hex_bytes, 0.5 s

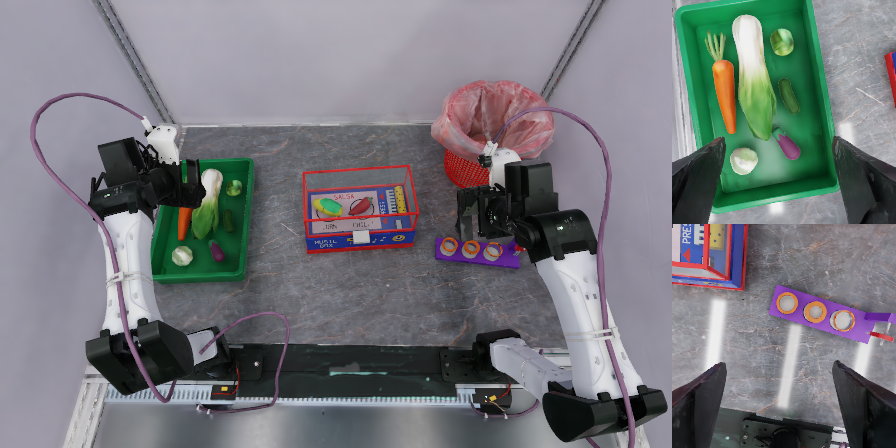R 271 690 392, -12 74 66, 99 1 17, 81. L -350 690 486, 11 64 76, 99 1 -14, 81. Camera 949, -2 87 49, 100 3 0

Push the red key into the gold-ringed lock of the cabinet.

7DB87984B81D6CE671A2D81D7FD8348028027F9000
